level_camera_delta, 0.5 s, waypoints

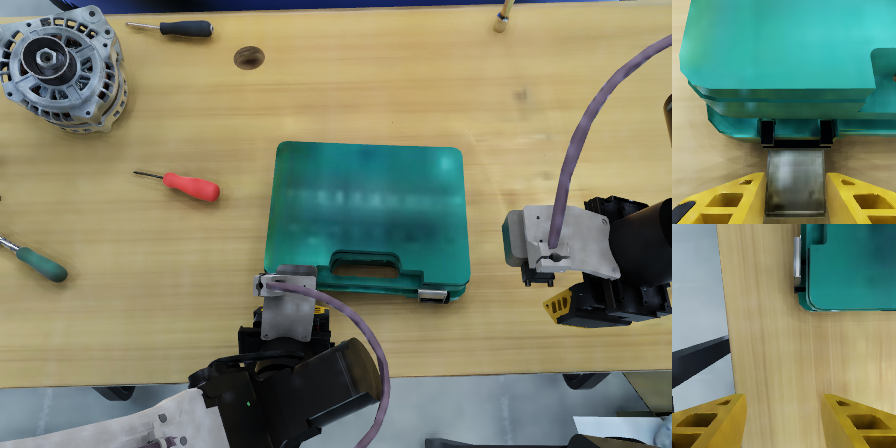R 204 429 123, -34 94 0, 5 2 100, 37. L -58 562 122, 2 71 71, 100 1 -4, 29. Camera 578, -1 92 40, 100 1 0

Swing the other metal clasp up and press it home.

R500501499501499500501 L502482502456501500471
